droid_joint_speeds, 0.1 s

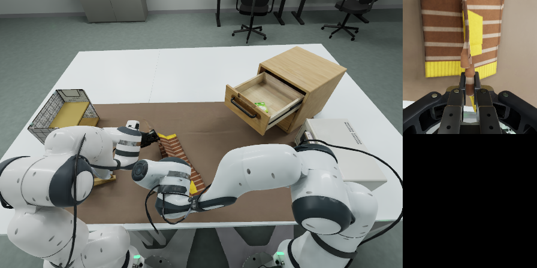R joints 42 16 29 -109 -23 105 58, 249 96 109, 20 -32 -93, 36 -85 38, 12. L joints 13 5 -26 -137 -84 159 40, 577 268 71, 50 -49 -72, 28 -69 66, 12. Camera -123 12 956, 64 0 -77, -2 -100 -2

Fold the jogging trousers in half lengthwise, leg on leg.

[0.06, 0.17, -0.01, 0.09, -0.08, -0.01, 0.07, 1.00, 0.02, 0.06, 0.03, -0.02, -0.11, 0.00, 0.20, 1.00]
